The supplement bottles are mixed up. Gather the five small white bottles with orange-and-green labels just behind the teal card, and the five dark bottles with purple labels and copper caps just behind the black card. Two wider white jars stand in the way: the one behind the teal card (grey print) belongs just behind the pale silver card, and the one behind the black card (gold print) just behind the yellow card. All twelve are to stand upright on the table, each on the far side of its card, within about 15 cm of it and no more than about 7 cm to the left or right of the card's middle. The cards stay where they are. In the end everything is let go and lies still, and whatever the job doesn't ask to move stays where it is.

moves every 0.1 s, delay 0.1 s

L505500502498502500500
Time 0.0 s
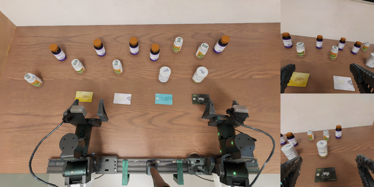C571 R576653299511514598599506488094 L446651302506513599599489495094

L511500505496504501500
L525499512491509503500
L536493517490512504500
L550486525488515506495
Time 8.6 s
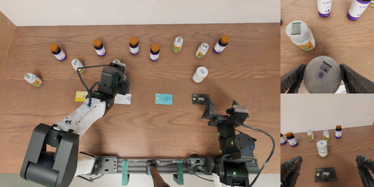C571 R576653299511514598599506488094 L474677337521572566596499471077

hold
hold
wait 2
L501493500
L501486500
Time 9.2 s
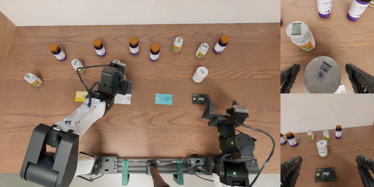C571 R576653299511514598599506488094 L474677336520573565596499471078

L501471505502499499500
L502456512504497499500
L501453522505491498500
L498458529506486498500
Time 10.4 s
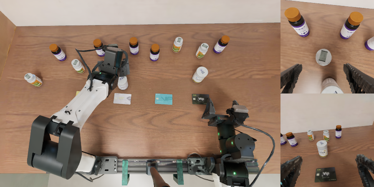C571 R576653299511514598599506488094 L467665350494573568600500509071

L502501507501496500500
L503501507
L504501507
L504501507
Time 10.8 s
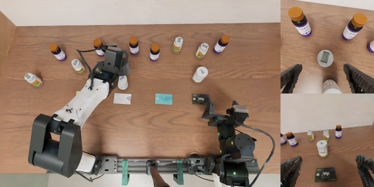C571 R576653299511514598599506488094 L466665351493573568599500511071

L503501505
L501501503
hold
hold
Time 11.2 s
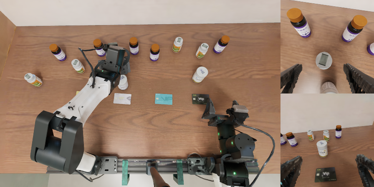C571 R576653299511514598599506488094 L467665352492573568599500512071

hold
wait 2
L501505503
L500511506
L500521512
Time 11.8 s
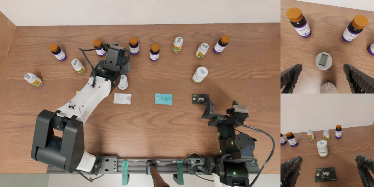C571 R576653299511514598599506488094 L467667353491573568599500513071

L499527515
L498526512
L496520509
L495509506
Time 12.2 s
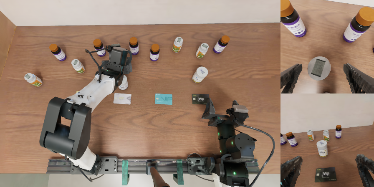C571 R576653299511514598599506488094 L468675357491573568599500512071

L495503504
L495500503
L496500503
L496500503
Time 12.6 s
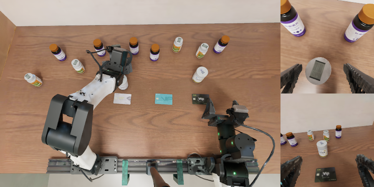C571 R576653299511514598599506488094 L468676357491573568599500513071

L497501501
hold
hold
hold
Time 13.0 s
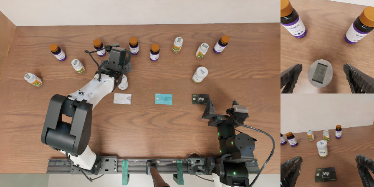C571 R576653299511514598599506488094 L467676358492572569599500512071

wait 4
L499501499
L499501499
hold
hold
hold
L499501499500500500460
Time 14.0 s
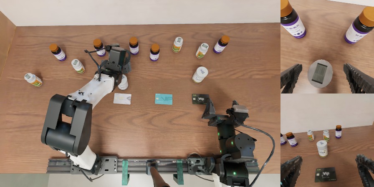C571 R576653299511514598599506488094 L467676358492572569599500512071

L499501499500500500460
L500501499500500500460
L500502498500500500463
L500502499500500500463
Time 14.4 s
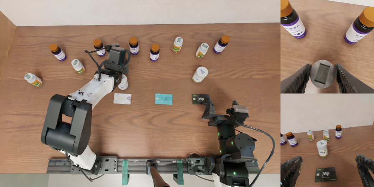C571 R576653299511514598599506488094 L467676358492572569599499512038

L500502498500500500463
L501495500
L501488503
L511481500499504500490
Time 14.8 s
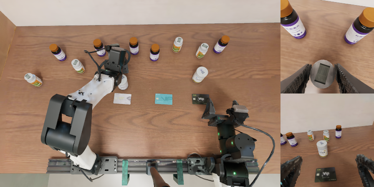C571 R576653299511514598599506488094 L467676358492572569599500512038

L521473498500508500490
L545468496502516499490
L567463494504523498490
L587461494505529497490
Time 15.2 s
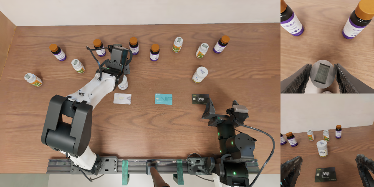C571 R576653299511514598599506488094 L475675355497576565600502501038

L594460494506532496490
L595467494506532496490
L595479491504532498490
L593493488501532499490
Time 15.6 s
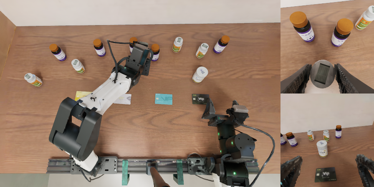C571 R576653299511514598599506488094 L504667354521573565595500469038

L592499487501531500490
L583499488501528499490
L575499489502525498490
L555502490502518498490
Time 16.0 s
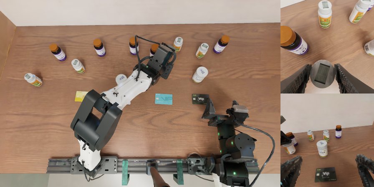C571 R576653299511514598599506488094 L530671351538574555582500443038

L539506492502513498490
L527504498502508498490
L521500503502505497490
L517497503502504497490
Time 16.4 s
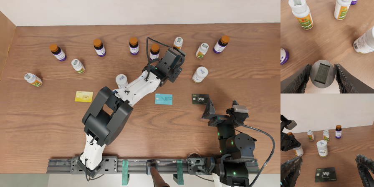C571 R576653299511514598599506488094 L537676350543574552577500436038

L514497500501503498490
L513497499501503499490
L512497499501503499490
L512497499501503499490
L512497498
